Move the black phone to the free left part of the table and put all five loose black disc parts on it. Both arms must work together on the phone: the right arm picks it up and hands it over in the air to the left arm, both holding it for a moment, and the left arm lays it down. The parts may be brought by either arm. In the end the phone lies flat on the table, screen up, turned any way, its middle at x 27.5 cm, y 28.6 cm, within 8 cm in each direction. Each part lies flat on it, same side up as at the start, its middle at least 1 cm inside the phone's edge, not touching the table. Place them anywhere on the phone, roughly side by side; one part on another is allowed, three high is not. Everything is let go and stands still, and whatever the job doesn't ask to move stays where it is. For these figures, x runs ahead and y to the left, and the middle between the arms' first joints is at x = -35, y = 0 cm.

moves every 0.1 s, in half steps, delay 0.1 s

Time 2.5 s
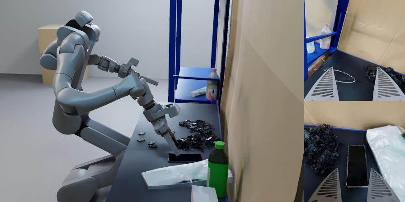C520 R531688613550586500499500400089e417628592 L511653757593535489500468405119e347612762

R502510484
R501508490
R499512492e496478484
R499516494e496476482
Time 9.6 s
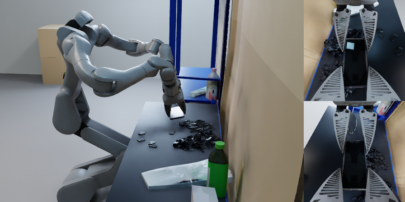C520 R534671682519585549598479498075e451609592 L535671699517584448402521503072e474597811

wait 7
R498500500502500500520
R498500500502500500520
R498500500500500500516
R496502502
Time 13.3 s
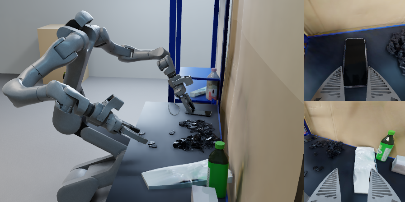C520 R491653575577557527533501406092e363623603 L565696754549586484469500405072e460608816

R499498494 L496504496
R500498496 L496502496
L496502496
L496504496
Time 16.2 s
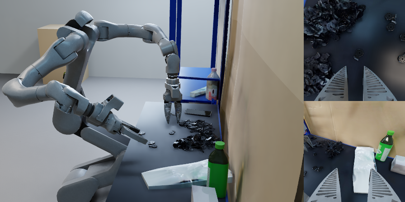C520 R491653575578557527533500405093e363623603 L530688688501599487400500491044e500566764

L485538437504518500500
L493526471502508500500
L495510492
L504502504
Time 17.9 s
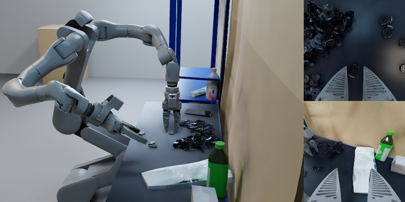C520 R491653575578557527533500405093e363623603 L528695678500599490400500503044e499567748

L500508496e497490486
L500506498e497486486
L500500500
hold
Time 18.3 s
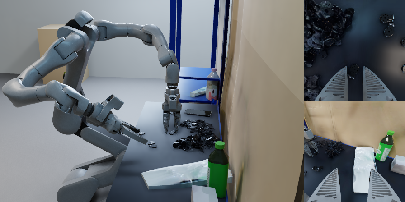C520 R491653575578557527533500405093e363623603 L528697678499599490400500503043e499566747

L500498500
L498496500
L498494500
L496496498
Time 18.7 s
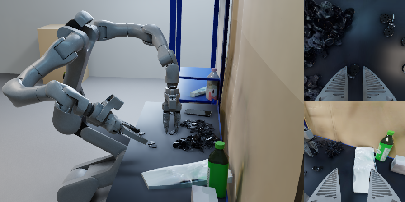C520 R491653575578557527533500405093e363623603 L528697678500599490400500503043e499566747

L496496498
L496498500
L496500500
L498502498
L498502498502500502475
L498500500502500502475e497494490
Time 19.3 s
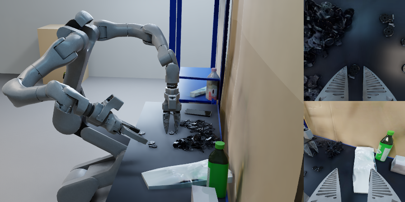C520 R491653575578557527533500405093e363623603 L528697678499600490400500503028e499566747

L498500500500500500491
L498498498498500500493
L498498498498500500493
L498500498500500500493
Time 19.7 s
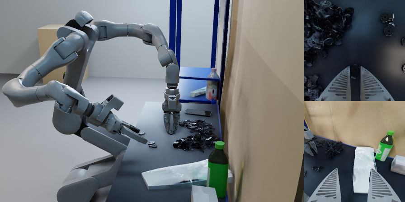C520 R491653575578557527533500405093e363623603 L528697679499600490400500503027e498565747

L500472504500498500490
L503444510
L523424546498488498490
L534418575498478498490
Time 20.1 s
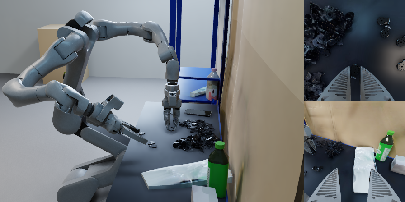C520 R491653575578557527533500405093e363623603 L528690680499599489400499501027e498561750

L552450611498468496490e497460601
L558480627496464496490e492478610
L562492632494462497490
L556496629494460497490
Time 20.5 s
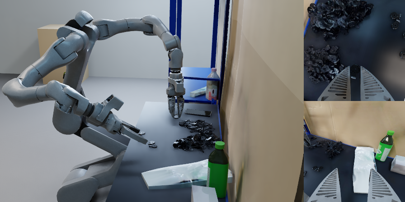C520 R491653575578557527533500405093e363623603 L538682704504599486403501477027e497555772

L554500629494460497490
L550500631494462499490
L550500631494460499490
L552502629494460499490
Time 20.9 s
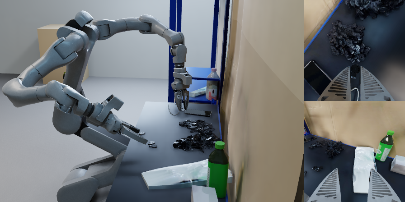C520 R491653575578557527533500405093e363623603 L548681726509598484411501454027e492557789

L548520614494468499490
L539540598496474498490
L525550566498486498490
L514554539
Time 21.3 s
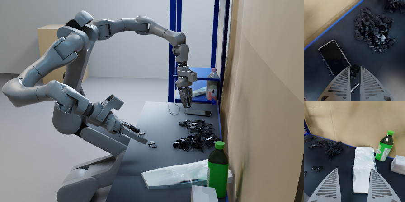C520 R491653575578557527533500405093e363623603 L557687748514598483423500436027e488560799

L504538516
L501522508
L502510504
L502506504
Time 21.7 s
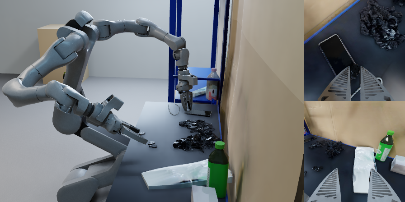C520 R491653575578557527533500405093e363623603 L557692749513598483423499436027e488563799

L502502504
L502502504
L502502504
hold
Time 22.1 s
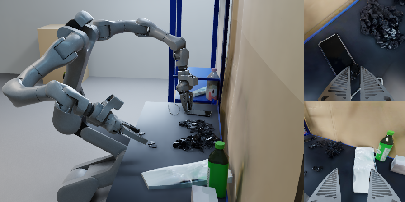C520 R491653575578557527533500405093e363623603 L557692750514598483423499436027e488563799

hold
hold
L500500500500498500514
L500500500500498500514
L498500498500500500510
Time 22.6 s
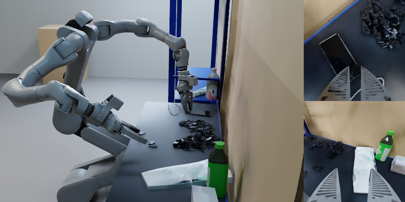C520 R491653575578557527533500405093e363623603 L558693750514598483423500436037e488563799

hold
hold
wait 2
L491466491
L484434484
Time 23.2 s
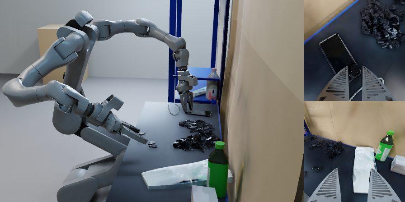C520 R491653575578557527533500405093e363623603 L557692749514598483423500436038e488563799

L457440452502496502500
L428464425504494504500
L406490413506496503506
L404502410506496503506
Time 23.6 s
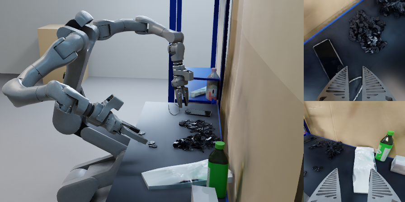C520 R491653575578557527533500405093e363623603 L546682737513598484426499433040e487559799

L407504403504496504506
L413504401504496502500
L415498398504494500505
L415498396502494502500
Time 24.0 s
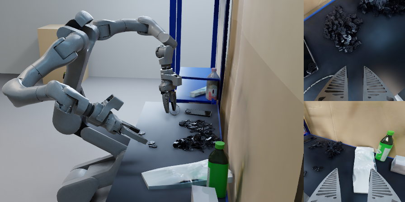C520 R491653575578557527533500405093e363623603 L526682718511599489429499429047e491559792

L413498397502496502500
L411500397504496502500e526472407
L409506399504496502505e521472395
L419504398502496500505
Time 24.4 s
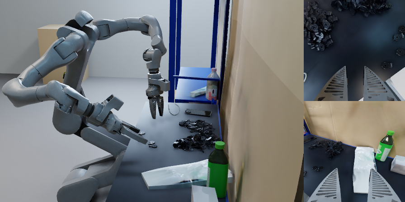C520 R491653575578557527533500405093e363623603 L506682695508599492433499425051e497557774

L422526412502496500500
L423544420502496502500e507514395
L437552438e500512405
L461550452
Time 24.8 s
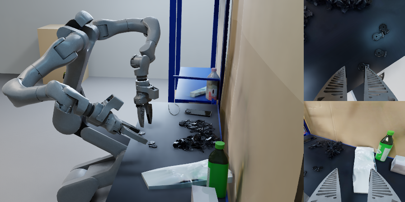C520 R491653575578557527533500405093e363623603 L492688682508599493436500424053e499558758

L481530474
L495514490e498500480
L506504497e497492490
L508500497
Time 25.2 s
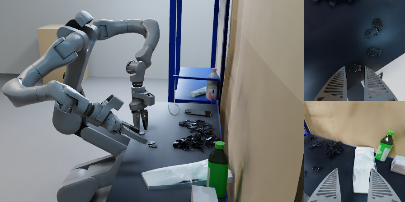C520 R491653575578557527533500405093e363623603 L488693677507600494435500424053e498560750

L506500497
L504500498
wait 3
L502506500
L500510498
L498512498e491478471
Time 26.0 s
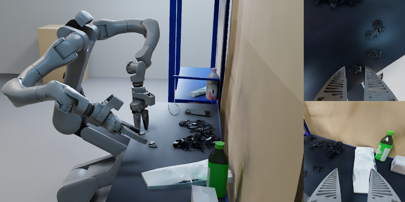C520 R491653575578557527533500405093e363623603 L488694677508599493436500423053e498559749

L498512498e486466465
L506502495
L502504498
L498506500e490482477
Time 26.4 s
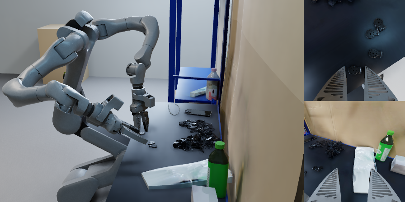C520 R491653575578557527533500405093e363623603 L489696677508599493435500424053e496555745

L498504500e487476475
L500500500
L500500500
hold
